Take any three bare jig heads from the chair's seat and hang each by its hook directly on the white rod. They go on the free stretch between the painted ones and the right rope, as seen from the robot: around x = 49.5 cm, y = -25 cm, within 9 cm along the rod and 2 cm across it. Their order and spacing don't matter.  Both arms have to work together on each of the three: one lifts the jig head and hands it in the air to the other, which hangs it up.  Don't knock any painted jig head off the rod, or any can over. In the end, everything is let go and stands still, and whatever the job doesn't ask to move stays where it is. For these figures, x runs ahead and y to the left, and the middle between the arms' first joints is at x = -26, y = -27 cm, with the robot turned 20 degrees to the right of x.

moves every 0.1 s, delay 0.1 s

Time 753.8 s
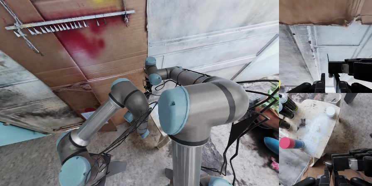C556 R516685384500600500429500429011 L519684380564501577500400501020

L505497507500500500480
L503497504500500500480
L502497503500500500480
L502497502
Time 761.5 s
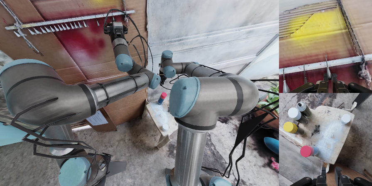C556 R545683396500600500429500429020 L462555415478474594595517527010

L499508503
L499506502
L499504501
L499502501
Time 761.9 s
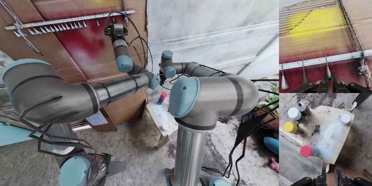C556 R545683396500600500429500429020 L462557416478474594595517527010

hold
hold
hold
L499500501500500500514
L500500500500500500510
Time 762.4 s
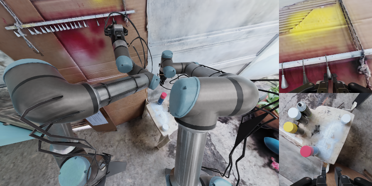C556 R545683396500600500429500429020 L462557416478474594595517526010

L500500500500500500510
L500500500500500500510
hold
hold
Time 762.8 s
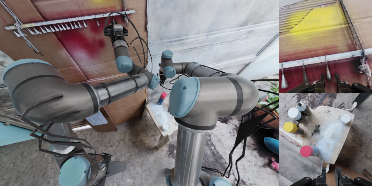C556 R545683396500600500429500429020 L461557416478474594595517526020

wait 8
L501500498
L501500496
L502502491
L503503486
L506506474
L508509463
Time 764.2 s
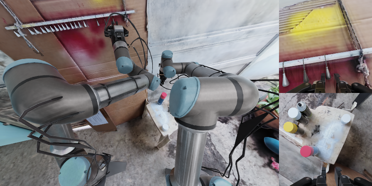C556 R545682396500600500429500429020 L462558414478474594595517526020

L511512453
L513514446
L514515441
L514516438
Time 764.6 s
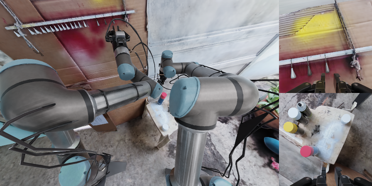C556 R545682396500600500429500429020 L465561404478474594595517526020

L511513452
L507509467
L503505481
L501502490
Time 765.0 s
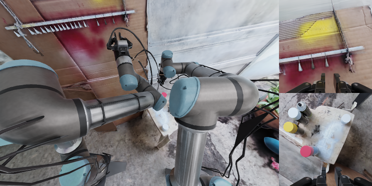C556 R545682397500600500429500429020 L467564392478474594595517526020

L500500495
L500500498
hold
hold
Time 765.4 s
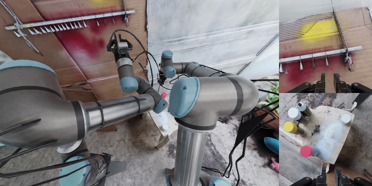C556 R545682397500600500429500429020 L467564390478474594595517526020

hold
hold
hold
hold
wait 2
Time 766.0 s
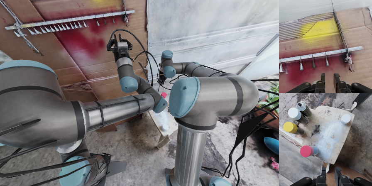C556 R545682397500600500429500429020 L467564390478474594595517527020

hold
hold
hold
hold
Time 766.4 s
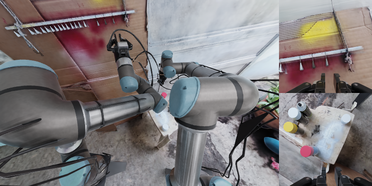C556 R545682397500600500429500429020 L467564390478474594595517526020

hold
hold
hold
hold
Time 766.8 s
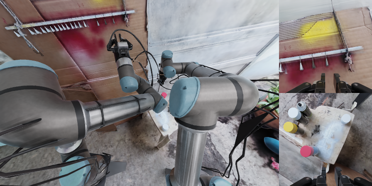C556 R545682397500600500429500429020 L467564390478474594595517526020

hold
hold
hold
hold
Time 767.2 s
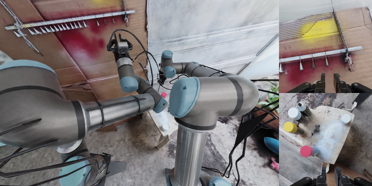C556 R545682397500600500429500429020 L467564390478474594595517526020

done
